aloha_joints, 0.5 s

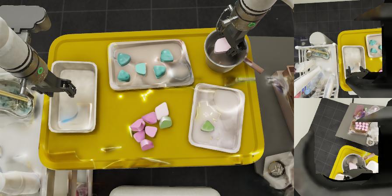R joints 79 96 -109 -27 -119 -85 266, 480 -162 79, 10 1 -99, -90 -42 -10, 37. L joints -64 -61 145 80 83 76 -218, 353 256 90, 0 0 -100, -4 -100 0, 47. Camera 164 4 700, 27 6 -96, 0 -100 -6
[-1.114, -1.061, 2.537, 1.403, 1.447, 1.326, -3.808, 0.76, 1.385, 1.676, -1.904, -0.479, -2.074, -1.491, 4.636, 0.60]

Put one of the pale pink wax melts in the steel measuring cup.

[-1.114, -1.061, 2.537, 1.403, 1.447, 1.326, -3.808, 0.75, 1.378, 1.769, -1.916, -0.328, -2.089, -1.357, 4.569, 0.80]
